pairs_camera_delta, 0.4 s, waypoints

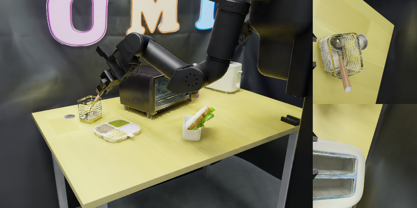R 384 -285 1704, -48 63 61, 61 -26 75, 37. L -230 -57 1225, -54 53 66, 63 -26 73, 27. Camera 533, 0 -94 -34

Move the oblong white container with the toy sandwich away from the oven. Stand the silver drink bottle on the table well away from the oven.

R: position x=-34 y=+15 z=-40 rotation rx=+1.6 ry=-13.7 rz=-2.5 grip=+33 | L: position x=+110 y=+24 z=-28 rotation rx=-3.4 ry=+19.1 rz=+5.7 grip=+1
